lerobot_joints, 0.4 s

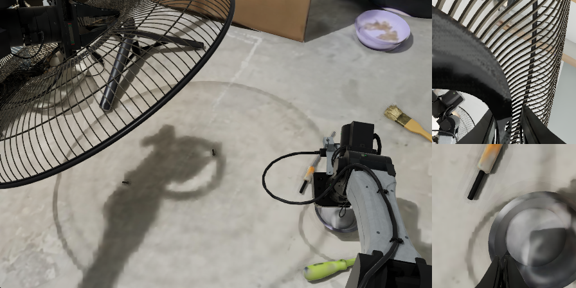R joints 7 113 90 -49 -3 -10, 443 -249 91, 30 9 -95, 29 -96 0, 5. L joints 2 100 115 -35 47 -101, 465 200 437, 66 -71 -23, 46 14 88, 20. Camera -26 -137 879, 55 17 -82, 29 -96 0
{"right_j1.pos": 6.6, "right_j2.pos": 112.5, "right_j3.pos": 90.2, "right_j4.pos": -49.4, "right_j5.pos": -3.4, "right_j6.pos": -9.5, "right_grip.pos": 5, "left_j1.pos": 1.9, "left_j2.pos": 99.8, "left_j3.pos": 115.4, "left_j4.pos": -35.5, "left_j5.pos": 47.0, "left_j6.pos": -101.1, "left_grip.pos": 20}

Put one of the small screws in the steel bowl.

{"right_j1.pos": -1.7, "right_j2.pos": 114.4, "right_j3.pos": 86.1, "right_j4.pos": -41.9, "right_j5.pos": -6.8, "right_j6.pos": -17.5, "right_grip.pos": 1, "left_j1.pos": 1.9, "left_j2.pos": 99.8, "left_j3.pos": 115.4, "left_j4.pos": -35.5, "left_j5.pos": 47.0, "left_j6.pos": -101.1, "left_grip.pos": 0}
